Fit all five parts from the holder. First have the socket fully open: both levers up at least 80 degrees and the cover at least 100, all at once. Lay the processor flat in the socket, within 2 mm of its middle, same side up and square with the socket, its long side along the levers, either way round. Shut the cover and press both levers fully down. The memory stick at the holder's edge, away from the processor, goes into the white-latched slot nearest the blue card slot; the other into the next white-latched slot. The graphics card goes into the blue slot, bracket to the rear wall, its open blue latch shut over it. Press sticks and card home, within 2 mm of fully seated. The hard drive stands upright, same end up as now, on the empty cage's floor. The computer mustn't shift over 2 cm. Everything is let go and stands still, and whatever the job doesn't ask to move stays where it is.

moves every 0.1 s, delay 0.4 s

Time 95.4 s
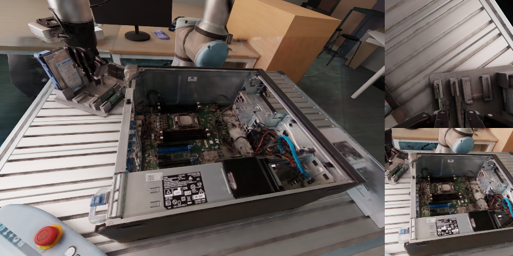C548 R427583362491600502408490537018

R501502502
hold
hold
hold
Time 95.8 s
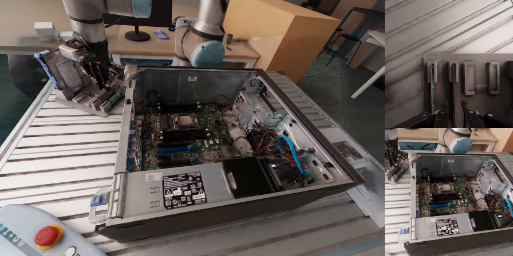C548 R428592368490599503405490530018

R500503500
R500505500
R500507501
R500506501
R500505501
R500505500
R500504500
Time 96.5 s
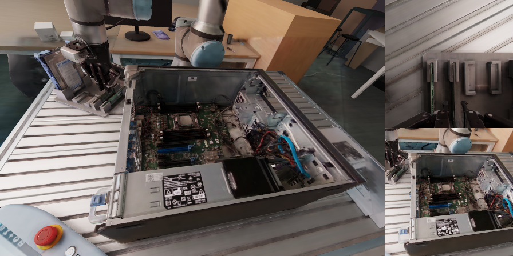C548 R428593369490599503405489530018

R500504500
R501503500
R501504500
R501504501
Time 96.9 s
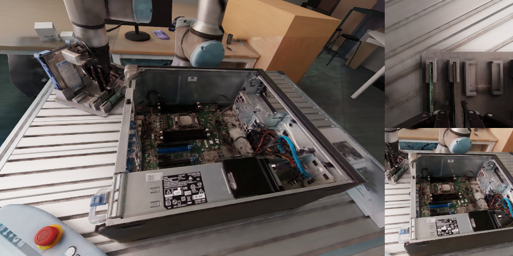C548 R427595369490599503405489530018

R500504501
R500503500
R500503500
R500503500
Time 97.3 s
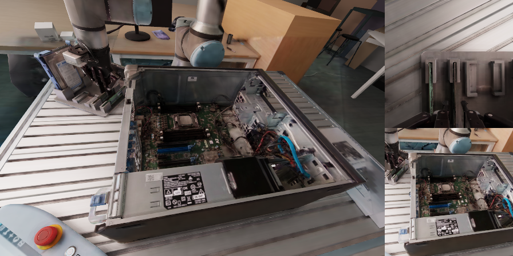C548 R428596369490599503405489530018

R500503500
R500503500
R501503500
R501503500
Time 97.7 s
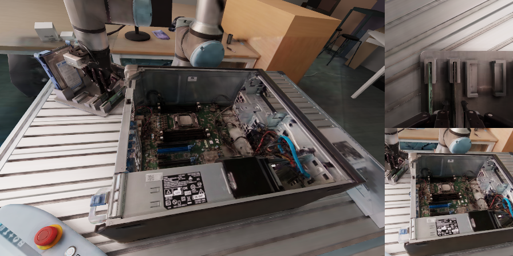C548 R427597369490599503405490530018

R501502500500500500482
R501501500500500500482
R501500500500500500484
hold
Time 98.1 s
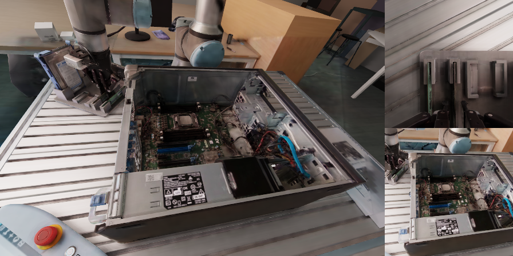C548 R427598369490599503405489530018

hold
hold
hold
hold
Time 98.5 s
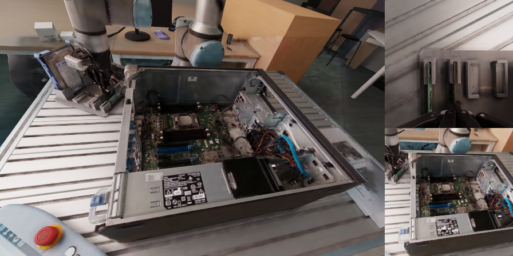C548 R427598369490599503405489530002

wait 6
R500494500
R501488500
R501483500
R501483499
R500483499
R500486499
R500492500
R499497500
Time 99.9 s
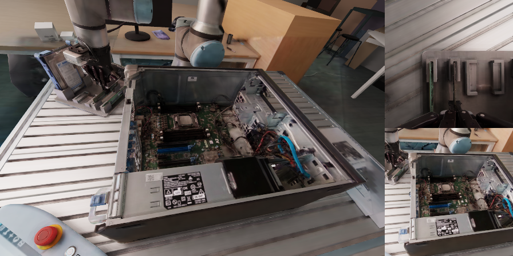C548 R428594369490599503405490530002

hold
hold
R498496496499501500499
R495484484499504499499
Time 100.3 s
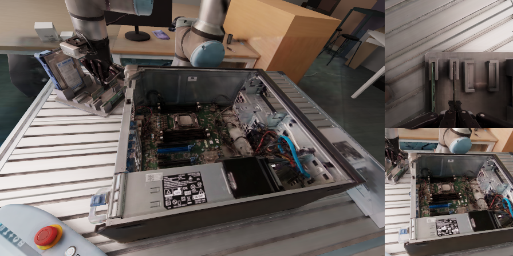C548 R429590369490599503405490530002

R492467468499508499499
R492449454499511499499
R498437446499513498499
R507427443499514498499
R516424445500515498499
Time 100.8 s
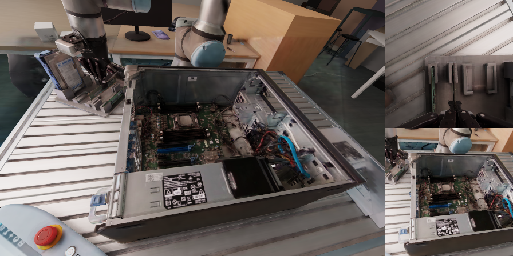C548 R428587366491600502406491533002

R522429454500514499499
R521441465500511499499
R516462479500507500499
R507482490
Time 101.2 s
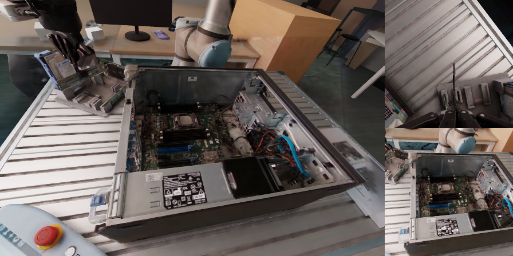C548 R429560344494600503414493550002

R502496498
hold
hold
hold
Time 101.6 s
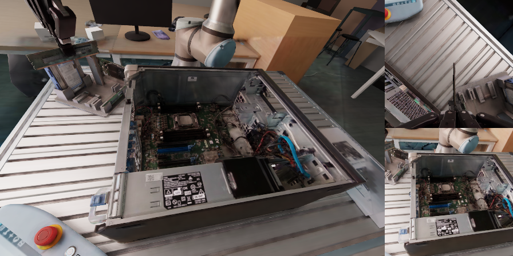C548 R435544335495600504420494559002

R503500500
R514500501500503499499
R530500502499508499499
R546501503499513498499
R556502506499516498499
R563504509499517498499
R566505513499518498499
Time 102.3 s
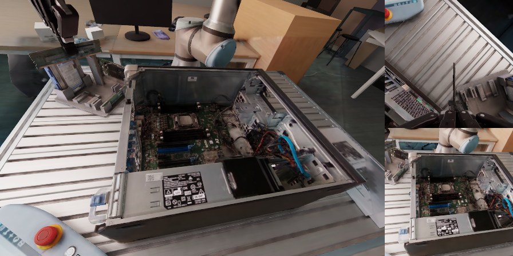C548 R438544335495600504421494561002

R566507516499519498499
R562508519500519497499
R556508520500517497499
R547508518500515498499
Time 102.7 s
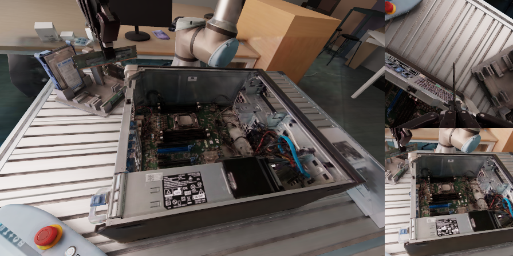C548 R458545337498600503434496575002

R536507515500511499499
R522505510501507499499
R510502504501503499499
R503501501
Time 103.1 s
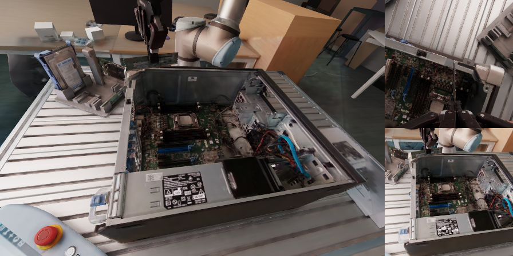C548 R482548345502600503455499589002

hold
hold
hold
R501505496
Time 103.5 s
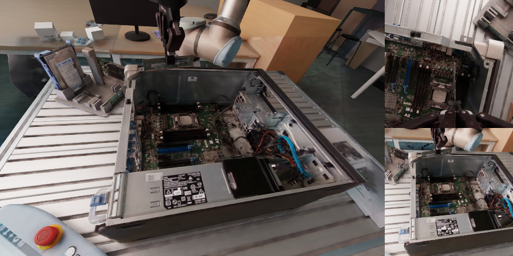C548 R487549347503600503461498592002

R503518486499503500499
R508537474499506499499
R515554465499509499499
R523565464500511499499
R529569469500511499499
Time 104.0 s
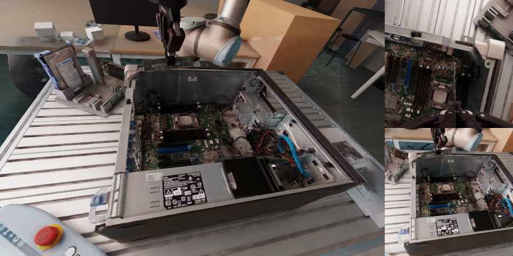C548 R488551345503600503462499592002

R531565477500510498499
R528553485500508498499
R519534492501506499499
R509516498
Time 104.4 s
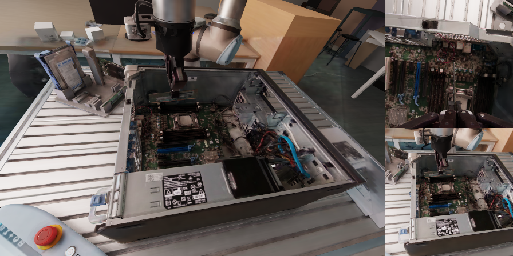C548 R493569334504600501472500596002

R502504500
hold
hold
hold
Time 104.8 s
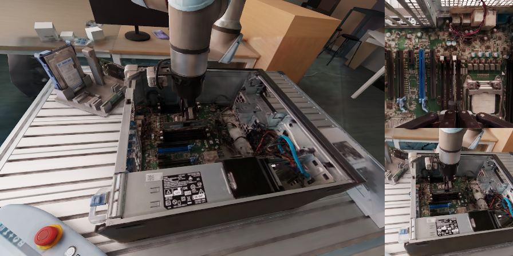C548 R502587329506600501482500598002

R500503499
R500506499
R500506499
R500505501
R500504500
R500505501
R500504500
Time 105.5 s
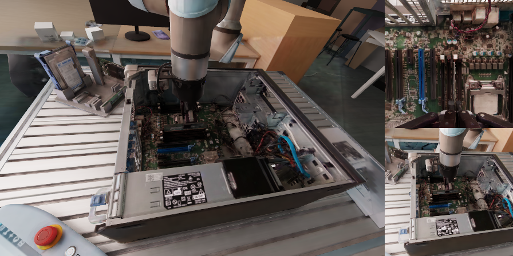C548 R502588328506600501482500598002

R500503501
R500503501
R500503502
R500503502
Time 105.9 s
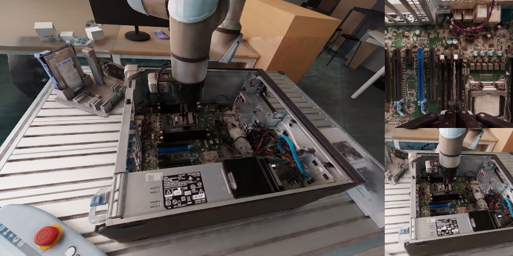C548 R502589329506600501482500598002

R499502501
R498502501499500501499
R498502501
R498502501
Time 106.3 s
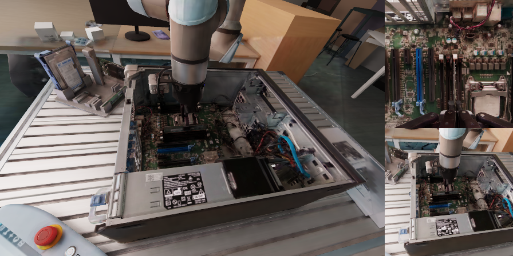C548 R502590329506600501482500598002

R499502500499500502499
R499502500
R500502500499500503499
R500502500
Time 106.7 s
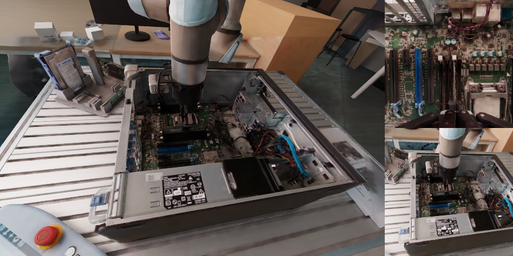C548 R502591329505600500482501598002

R500502499501500502499
R501502499
R501501499501500502499
R500501500
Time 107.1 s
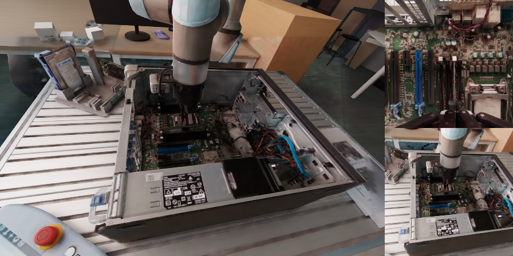C548 R502591329502600499482501598002

R500502500
R501503501
R501502501
R501502501
